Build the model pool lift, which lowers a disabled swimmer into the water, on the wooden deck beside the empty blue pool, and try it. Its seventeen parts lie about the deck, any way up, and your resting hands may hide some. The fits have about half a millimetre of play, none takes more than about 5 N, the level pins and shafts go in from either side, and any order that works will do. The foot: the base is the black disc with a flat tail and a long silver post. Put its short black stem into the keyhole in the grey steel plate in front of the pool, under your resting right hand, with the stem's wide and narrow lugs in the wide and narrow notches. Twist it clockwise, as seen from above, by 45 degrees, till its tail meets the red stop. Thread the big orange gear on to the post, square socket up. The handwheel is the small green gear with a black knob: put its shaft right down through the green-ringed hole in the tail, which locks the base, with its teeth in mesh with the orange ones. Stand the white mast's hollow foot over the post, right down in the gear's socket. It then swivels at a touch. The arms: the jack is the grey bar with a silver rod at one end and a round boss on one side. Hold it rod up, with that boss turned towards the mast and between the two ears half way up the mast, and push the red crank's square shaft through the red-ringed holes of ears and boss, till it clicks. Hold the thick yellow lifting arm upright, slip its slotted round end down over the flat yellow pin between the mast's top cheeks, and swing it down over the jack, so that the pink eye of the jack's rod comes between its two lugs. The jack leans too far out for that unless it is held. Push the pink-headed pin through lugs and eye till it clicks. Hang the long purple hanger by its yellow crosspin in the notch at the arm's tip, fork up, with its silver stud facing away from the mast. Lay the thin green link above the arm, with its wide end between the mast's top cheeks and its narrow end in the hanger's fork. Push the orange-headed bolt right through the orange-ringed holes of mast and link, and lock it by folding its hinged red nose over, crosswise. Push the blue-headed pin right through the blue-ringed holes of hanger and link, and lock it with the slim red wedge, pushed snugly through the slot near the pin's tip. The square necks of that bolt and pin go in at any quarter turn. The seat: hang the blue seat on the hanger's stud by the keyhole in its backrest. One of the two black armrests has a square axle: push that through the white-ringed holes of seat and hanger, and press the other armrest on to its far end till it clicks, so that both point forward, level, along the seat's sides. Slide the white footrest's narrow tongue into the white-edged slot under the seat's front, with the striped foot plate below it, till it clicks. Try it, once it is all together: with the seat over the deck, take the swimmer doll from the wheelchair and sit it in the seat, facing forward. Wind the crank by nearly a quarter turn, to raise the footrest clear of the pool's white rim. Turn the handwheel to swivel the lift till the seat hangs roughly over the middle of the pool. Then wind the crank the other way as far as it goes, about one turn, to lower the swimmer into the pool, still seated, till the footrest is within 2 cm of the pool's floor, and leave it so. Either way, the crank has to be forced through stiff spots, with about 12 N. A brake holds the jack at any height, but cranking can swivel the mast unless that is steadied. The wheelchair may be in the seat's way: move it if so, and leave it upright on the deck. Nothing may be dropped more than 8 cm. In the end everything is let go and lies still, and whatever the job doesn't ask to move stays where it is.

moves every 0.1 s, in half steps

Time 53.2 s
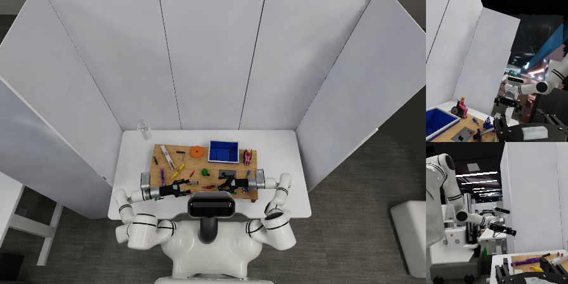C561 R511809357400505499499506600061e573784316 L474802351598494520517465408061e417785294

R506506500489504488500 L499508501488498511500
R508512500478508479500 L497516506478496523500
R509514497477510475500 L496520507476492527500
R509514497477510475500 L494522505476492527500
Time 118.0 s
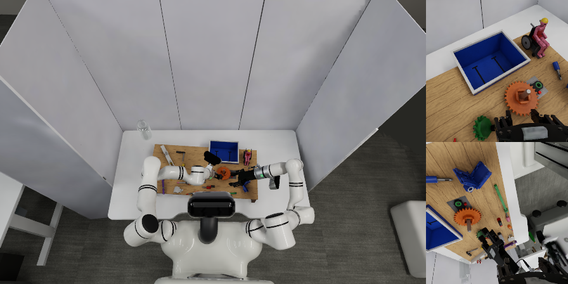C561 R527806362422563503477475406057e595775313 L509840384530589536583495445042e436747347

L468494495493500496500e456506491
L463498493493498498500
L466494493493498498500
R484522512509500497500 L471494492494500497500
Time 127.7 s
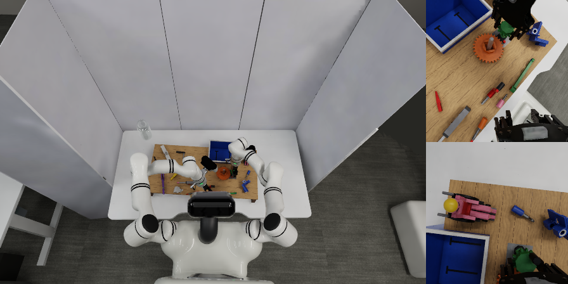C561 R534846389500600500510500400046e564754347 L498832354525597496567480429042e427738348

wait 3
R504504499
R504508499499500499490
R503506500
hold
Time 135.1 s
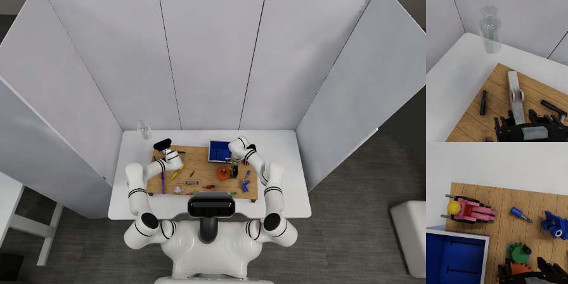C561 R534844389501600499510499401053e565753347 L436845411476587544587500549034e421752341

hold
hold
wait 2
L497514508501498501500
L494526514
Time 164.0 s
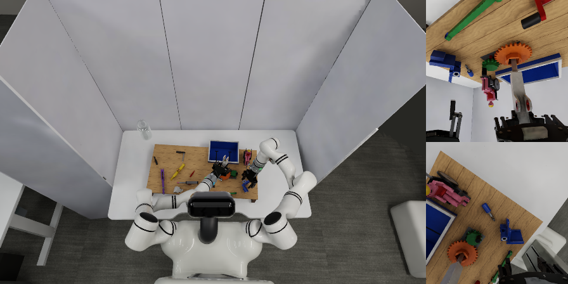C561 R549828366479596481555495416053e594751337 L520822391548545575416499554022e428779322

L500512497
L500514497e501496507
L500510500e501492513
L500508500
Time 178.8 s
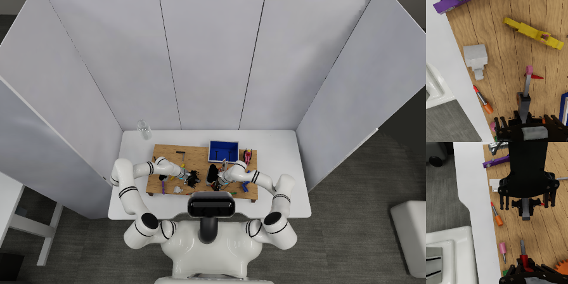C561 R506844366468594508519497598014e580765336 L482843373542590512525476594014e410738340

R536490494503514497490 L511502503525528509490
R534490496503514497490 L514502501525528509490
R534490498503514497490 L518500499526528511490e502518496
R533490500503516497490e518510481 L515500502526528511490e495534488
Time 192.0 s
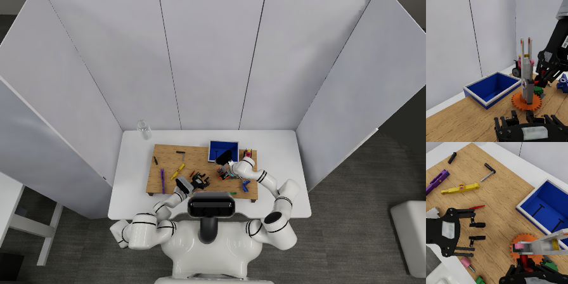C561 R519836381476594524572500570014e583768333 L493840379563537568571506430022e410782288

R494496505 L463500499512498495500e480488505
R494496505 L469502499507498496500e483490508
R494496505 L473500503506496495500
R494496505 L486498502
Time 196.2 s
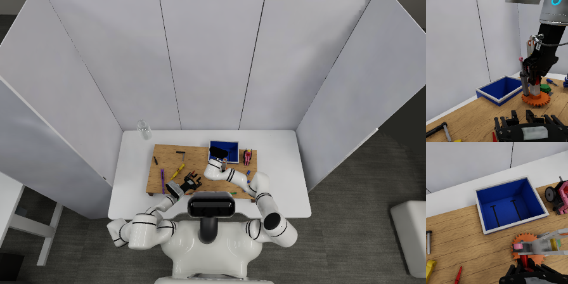C561 R511836386509594534595501470013e552766339 L483840379563527573573510433022e407780289

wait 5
R500500497499500501514
R502502496499500501508
R502502496500500500506
R512502495e511484515
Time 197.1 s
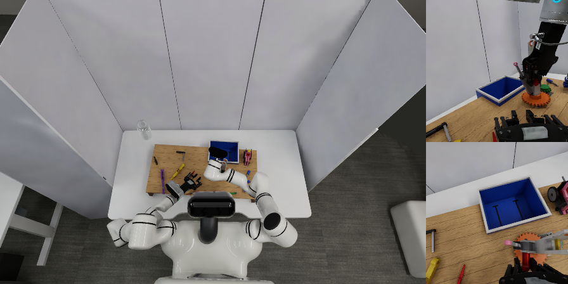C561 R510835386508593535596503471022e552766339 L483840379563527573573510433022e407780289

R510502496e511482515
R513498502
R513502502
R513504499
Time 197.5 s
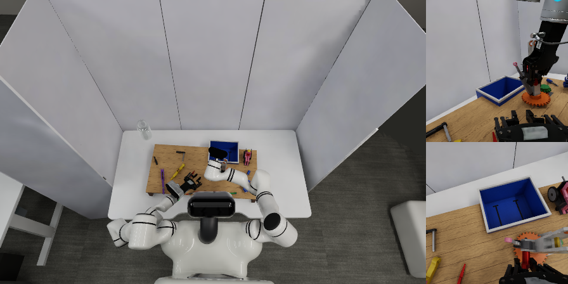C561 R510835386508593535596503471022e553764341 L483840379563527573573510433022e407779289

R513504499
R510484490 L473504509488496508500
R506462483 L447508519475492515500
R508458482497502503500 L427512527470490517500
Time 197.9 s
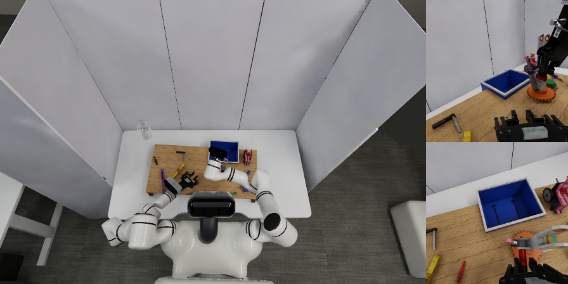C561 R510830383508594534595502470022e554763342 L476841381559539571575507434022e402775290

R520470481497504506500 L428514526468492519500
R548488478495506510500 L431510529470492520500
R557502477494506511500e578508493 L437508526472492517500
R549506485496508507500e558500498 L460504516483494511500
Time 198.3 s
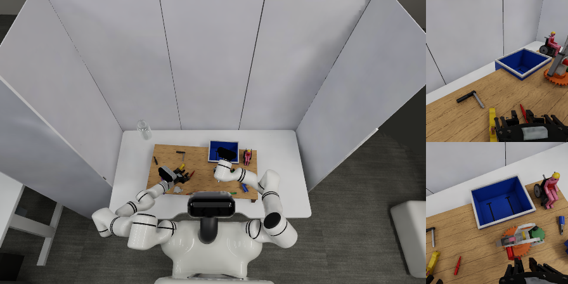C561 R517828379503595531594508467022e563764341 L463843386549559564578503438022e394767298

R540504490496506507500 L467502514485496511500
R536504489496504507500 L470504512484496509500
R539506489496506507500 L470502514487498509500
R530506488497504506500 L478502509487498507500
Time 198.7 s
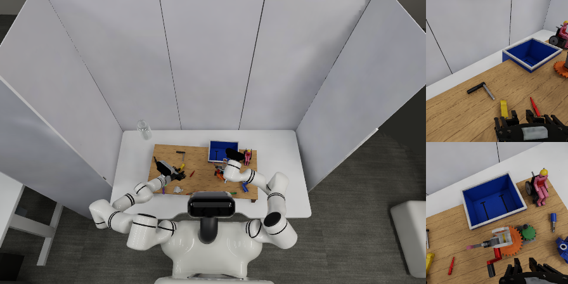C561 R524828377499596529593512465022e572765339 L457844389543568559580501440022e392761304

R520504492 L484500507493498504500
R514502495497502503500 L486500505496498504500e498494507
R514502495 L486504502493498504500e500494508
R517502495497504503500 L488500505494498503500
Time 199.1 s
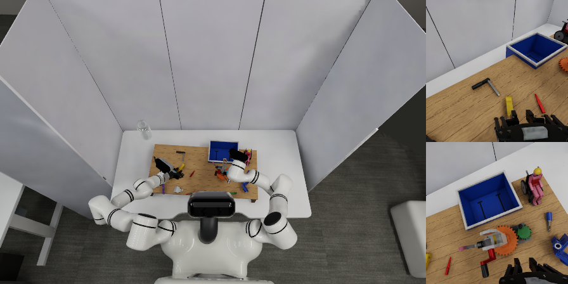C561 R526829376497596527592513463022e576766337 L454844390541572556580501441022e391758307

R514502495 L490500507494498503500
R514504495500502503500 L488502505494498503500
R514504495 L488502505494498503500
R516502496499502501500 L489502502
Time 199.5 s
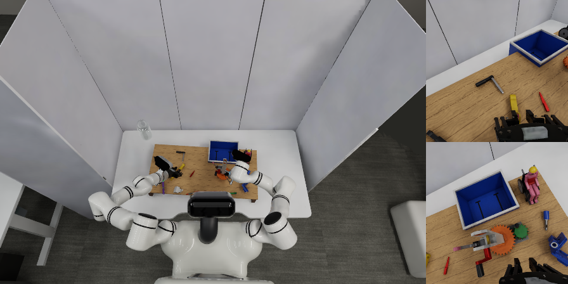C561 R529829375495596527592515463022e578767336 L452844391539575554581500442022e391756310

R510502499 L494500503
R504502499
hold
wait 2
L507514507
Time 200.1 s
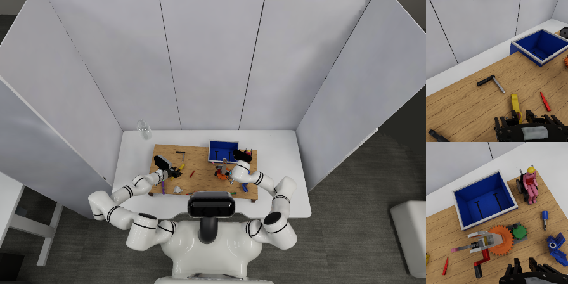C561 R529829375495596527591515462022e579767335 L451845392538575554581500442022e391756311

L512528516499500501500
L515518508
L517512509
L512518513
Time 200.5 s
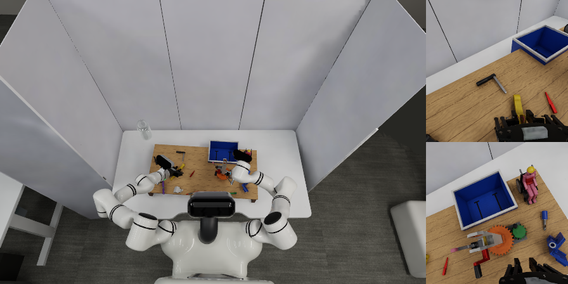C561 R529829375495596527591515462022e579767335 L453849394537576553581501442022e394758314

L514516512
L514512509
L511512506
L511510506
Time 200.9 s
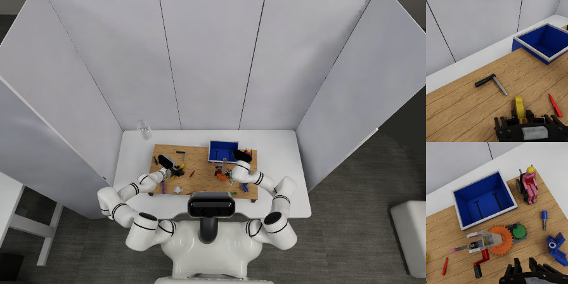C561 R529829375495596527591515462022e579767335 L454852396538576553581501442022e397759316

L510506505
L508506506
L507510504
L508508503
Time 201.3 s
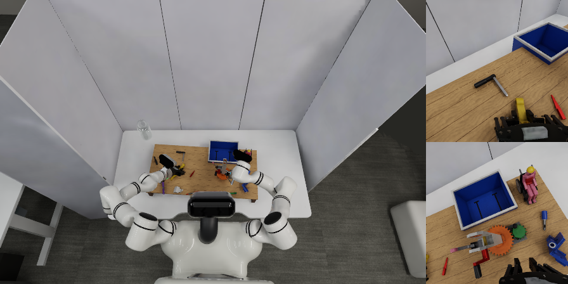C561 R529829375495596527591515462022e579767335 L455854397538576553581500442022e398760318

L507504502500502500492
L506502503500502500492
L503500503500500500480
L501500501500500500484e502508493
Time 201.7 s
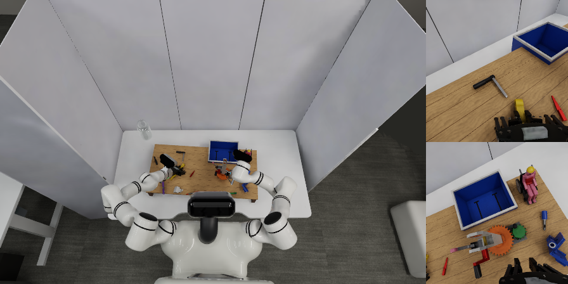C561 R529829375495596527591515462022e579767335 L456854398538576553581501441014e399760319

L503500497500500500486
L502504496499498499486
L501502499500500500487
hold
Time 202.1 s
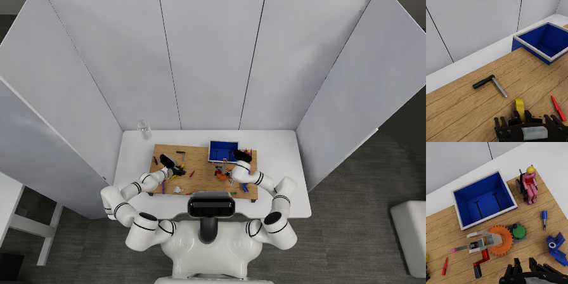C561 R529829375495596527591515462022e579767335 L456854397538576553581501441014e399761318

hold
hold
hold
hold
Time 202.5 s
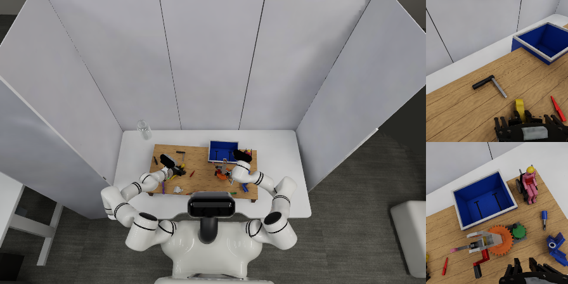C561 R529829375495596527591515462022e580767335 L456854397538576553581501441014e399761318

R497490494497502517500 L503470497499498499490
R496482490493506531500 L507442496497496497490
R503482489495508532500 L523440492489490491490
R502484487495506530500 L535454481479482487490
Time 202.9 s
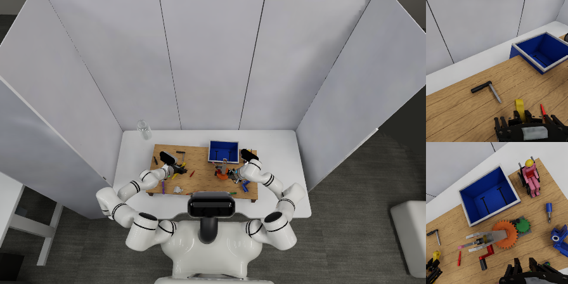C561 R529826373477595523586531458022e588769329 L460845395538577550585492447014e397759316

R502486490495506527500 L548460478477480484490
R500486492495506524500 L550464481478480485490
R499488490495504521500 L553468478477480484490e518514511
R499488493496504520500 L556466478478480482490e519516512
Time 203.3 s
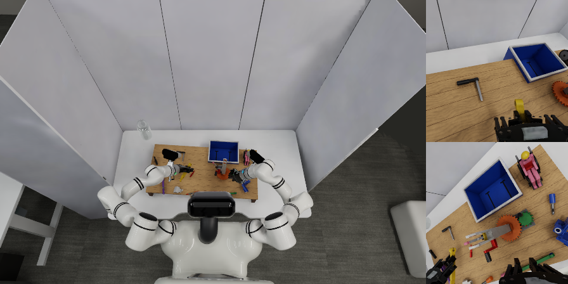C561 R528823371463590521578543455022e594771321 L469838391540581543590474465014e399760319

R500488494496504520500 L553468475475478482490
R500490494498504518500e507516466 L555466476477480484490
R499492493497504517500e505516468 L556464478478480482490
R495492488495504518500 L556466475478482482490
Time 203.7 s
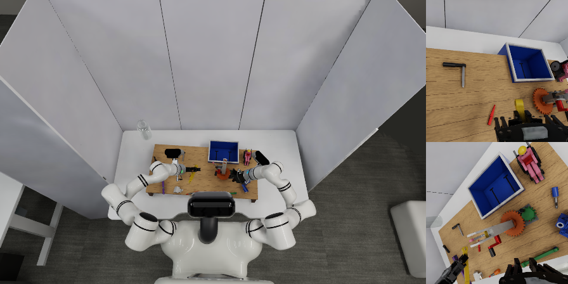C561 R528821369452585520571551452022e596773315 L479832386544582536590458486014e403762322

R497488491495504521500 L555466476478482482490
R499488493495506521500 L556466478478480482490
R499488493495506524500 L555466476477480484490
R497486491495506527500 L555466476475480482490
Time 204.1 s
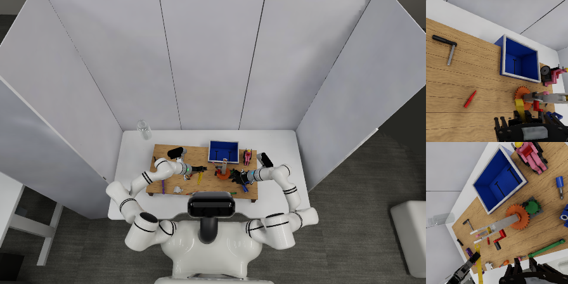C561 R528818368439577519561561449022e598775308 L490825381549582529584447509014e407763326

R499484490492508529500 L556464478477480481490e531518510
R498480489493506531500 L556466475478480482490e531520507
R496478487492508535500 L556466472478480482490
R496478487492508538500 L555464476478482482490
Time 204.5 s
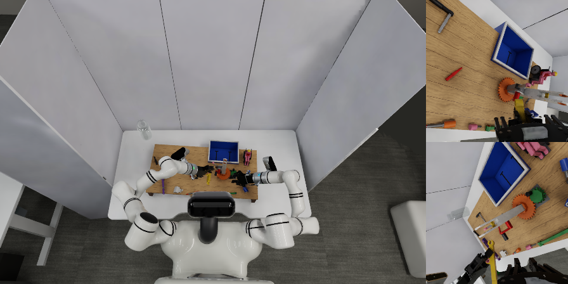C561 R528814366424562519543570444022e598777300 L500819376555580523573440532014e413765328

R498478486492508538500 L555464476478482482490
R498478486490508536500 L555466476478480482490
R498478486490508539500 L556466475478480482490
R498476486490508539500 L555464476478480482490
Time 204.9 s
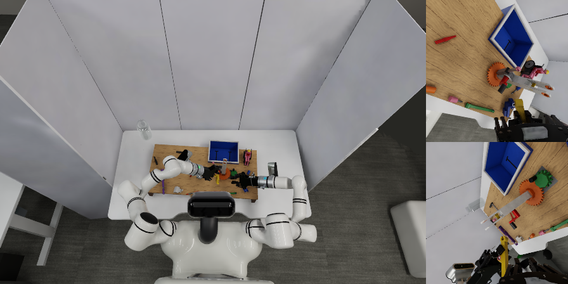C561 R528809363411540520520576438022e595780294 L511812372562576519559439554014e418768329

R496476484490508539500 L552464476478480482490
R496476487492508538500 L550468478479482484490
R496476487492508538500 L543472482482486487490e533520497
R496474487492506538500 L537474484486488488490e528518495
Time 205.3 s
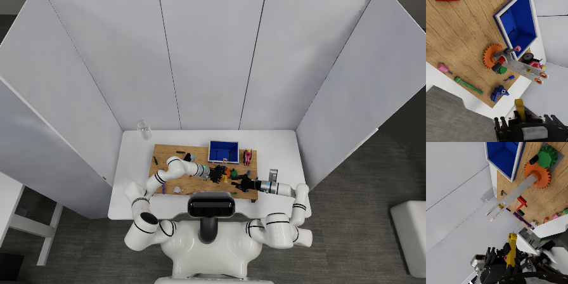C561 R527804360404516523496574433022e591783291 L519807368567572516544443569014e423770329

R497486491495504524500 L523486490492492491490
R499486493495504524500 L510492496
R499478490495506532500
R498478489492506535500
